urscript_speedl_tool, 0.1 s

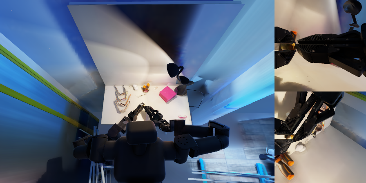R 60 1120 347, -62 25 75, 52 -58 63, 8. L 34 1129 372, 62 11 78, 11 97 -22, 15. Camera 1198, -1 92 40, 100 1 0

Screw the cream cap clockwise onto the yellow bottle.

speedl(in_tool([-0.007, -0.007, 0.003, 0.04, -0.01, 2.14]), a=5) # right
rq_move(255) # right
speedl(in_tool([0.000, 0.000, 0.000, 0.00, 0.00, 0.00]), a=5) # left
rq_move(255) # left
